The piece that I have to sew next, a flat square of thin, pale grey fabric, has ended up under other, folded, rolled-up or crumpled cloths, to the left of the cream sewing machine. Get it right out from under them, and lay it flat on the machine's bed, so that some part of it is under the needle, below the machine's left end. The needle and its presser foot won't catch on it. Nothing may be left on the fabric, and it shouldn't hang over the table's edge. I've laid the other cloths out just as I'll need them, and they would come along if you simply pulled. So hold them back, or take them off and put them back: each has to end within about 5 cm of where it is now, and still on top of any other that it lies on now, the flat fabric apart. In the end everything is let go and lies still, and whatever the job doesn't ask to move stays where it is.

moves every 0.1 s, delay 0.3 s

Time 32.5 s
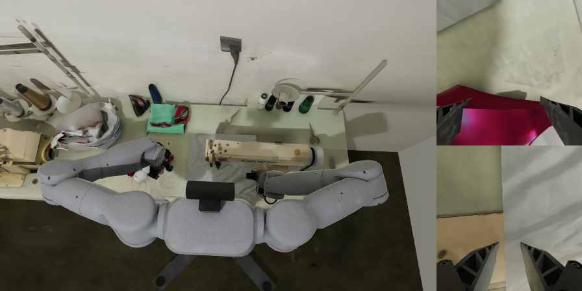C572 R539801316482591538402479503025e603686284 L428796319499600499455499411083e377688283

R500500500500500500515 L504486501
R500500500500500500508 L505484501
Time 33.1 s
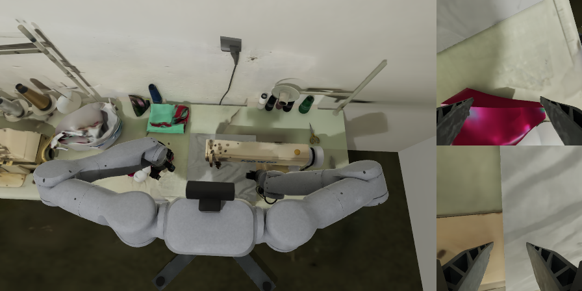C572 R538801316482590539402479503039e603686284 L431789318499600499455499411083e376686282

R502464490499500500516 L503466500
R501456491498501501522 L504459503
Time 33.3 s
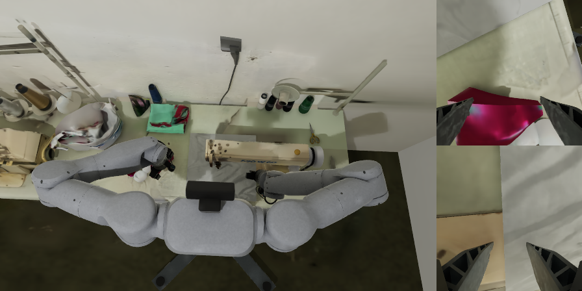C572 R538801316482590539402479503039e603685284 L432787318499600499455499411083e376685281

R501458492495501501515 L504459503
R500459493493500501522 L504458504
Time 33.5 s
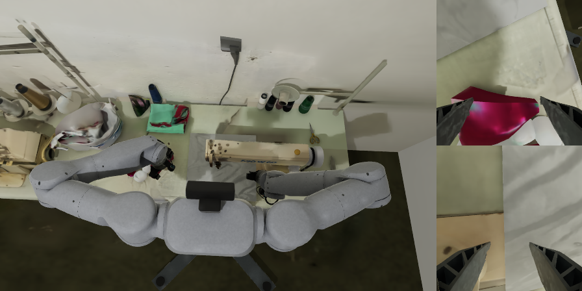C572 R539797314482591537402480502050e605683281 L432782317499600498455498411083e375684280

R499459494492499502516 L504459504
R499474500496500502508 L503475504
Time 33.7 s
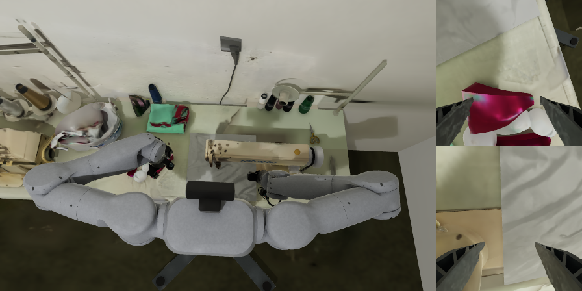C572 R539789311482593533402480502064e608680273 L433774317499600498455498411083e374681278

R500489506 L502491504
R500498502 L501498501
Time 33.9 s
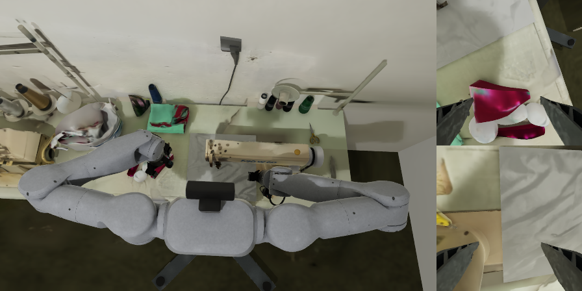C572 R539781308481595526402480503078e610678266 L433766316499600498455498411083e373679276

R499498501
hold
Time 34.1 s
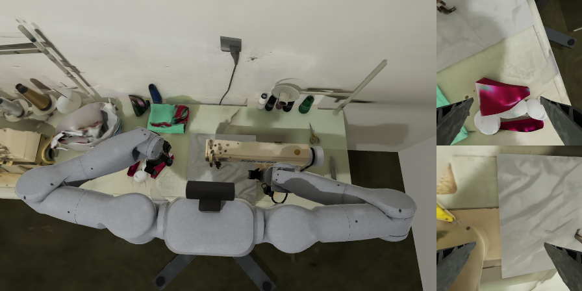C572 R539777309480595524402479503082e611677261 L434762317499600499455499411083e373678275

hold
hold
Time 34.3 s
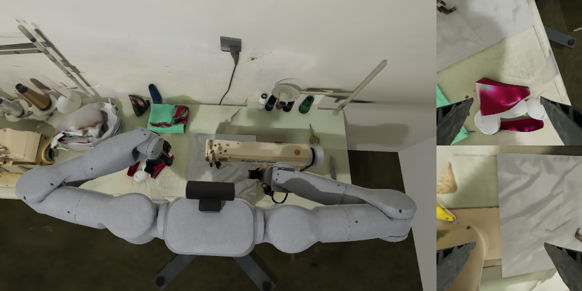C572 R539777309480595524402479503082e611677261 L434762317499600499455499411083e373678275

hold
hold
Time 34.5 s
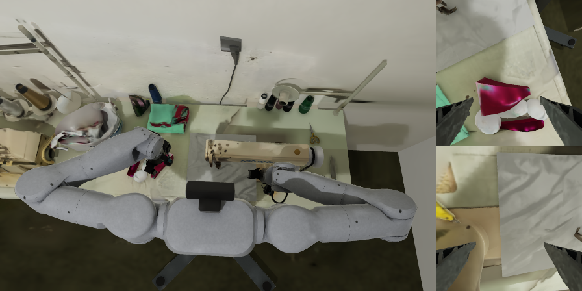C572 R539777309480595525402479503082e611677261 L434762317500600499455499411083e373678275

hold
hold
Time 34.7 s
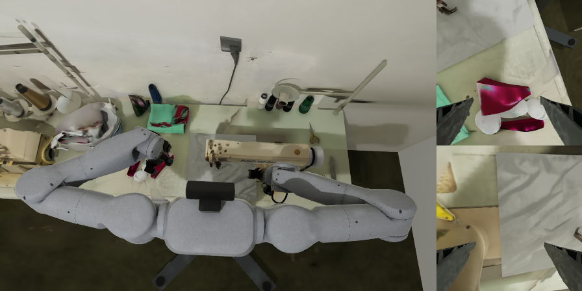C572 R539776309480595525402479504082e611677261 L434762317500600499455499411083e373678275

hold
hold
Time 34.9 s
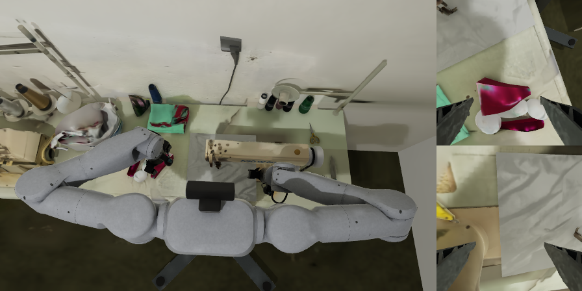C572 R539776309480595525402479504082e611677261 L434762317500600499455499411083e373678275

hold
hold
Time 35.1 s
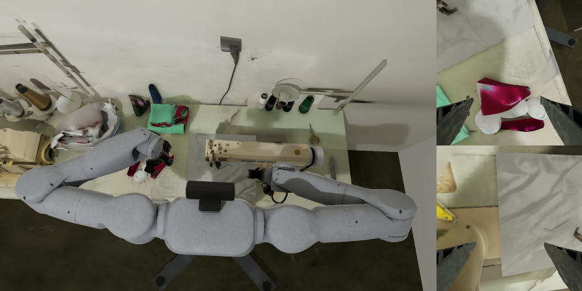C572 R539776309480595525402479504082e611677261 L434762317500600499455499411083e373678275

hold
hold
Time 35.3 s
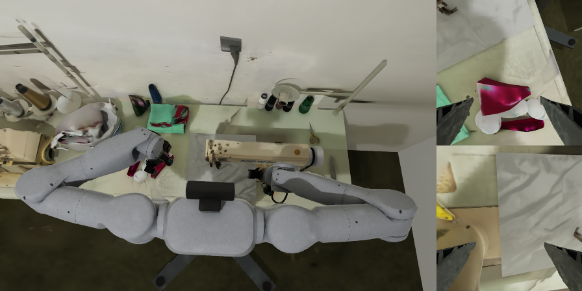C572 R539776309480595525402479504082e611677261 L434762317500600499455499411083e373678275

done
